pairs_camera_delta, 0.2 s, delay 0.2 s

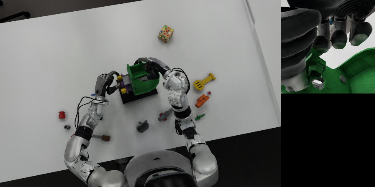R -6 -80 687, -82 33 47, 26 94 -21, 49, tips -11 -71 135, -13 -134 134, 2 -77 89, 16 -82 84, 33 -86 75. L -93 -64 776, 78 -34 52, -25 -94 -23, 20, tips -5 80 132, -6 113 132, 3 80 84, 18 83 80, 32 84 73. Camera 864, 0 -24 -97

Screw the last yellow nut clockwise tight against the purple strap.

R: position x=-1 y=+3 z=+0 rotation rx=-0.4 ry=-0.2 rz=-1.0 grip=-14 thumb thumb_x=+0 thumb_y=+0 thumb_z=+0 index index_x=+0 index_y=+0 index_z=+0 ring ring_x=+0 ring_y=+0 ring_z=+0 | L: position x=+2 y=-1 z=+4 rotation rx=+2.8 ry=-1.6 rz=-0.1 grip=-17 thumb thumb_x=+0 thumb_y=+0 thumb_z=+0
